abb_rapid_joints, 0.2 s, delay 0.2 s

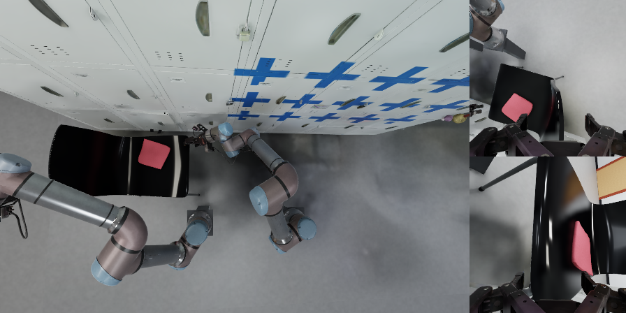R joints 120 -41 84 -150 -43 33, 490 363 43, -18 74 -65, 0 66 75, 88. L joints 146 -59 31 -52 -95 45, 255 871 448, 0 -19 -98, -21 96 -19, 88. Camera 301 202 1327, 9 -9 -99, -1 -100 9
T_ROB_R: MoveAbsJ [120.1,-41.3,84.1,-150.2,-42.7,33.5], vmax, fine, tool0;
T_ROB_R: g_MoveTo 87.6;
T_ROB_L: MoveAbsJ [146.1,-59.3,30.5,-51.7,-95.4,45.2], vmax, fine, tool0;
T_ROB_L: g_MoveTo 87.6;

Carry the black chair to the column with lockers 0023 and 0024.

T_ROB_R: MoveAbsJ [120.5,-44.1,85.7,-149.3,-42.9,34.1], vmax, fine, tool0;
T_ROB_R: g_MoveTo 87.3;
T_ROB_L: MoveAbsJ [146.4,-61.3,30.4,-49.9,-95.3,45.5], vmax, fine, tool0;
